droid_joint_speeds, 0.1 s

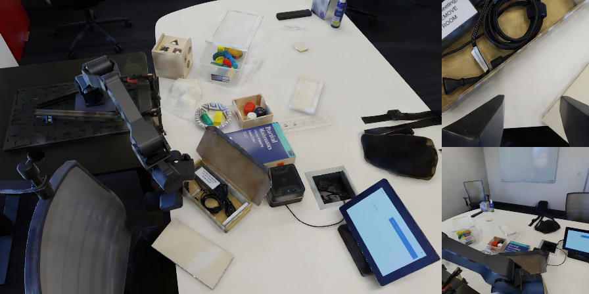R joints -66 138 106 -48 -17 -57, 249 -430 148, 34 -2 -94, -13 -99 -3, 34. Camera 243 -975 1045, 14 60 -79, 97 -22 1

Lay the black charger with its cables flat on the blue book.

[0.23, -0.05, -0.19, 0.08, -0.13, 1.24, 0.55]
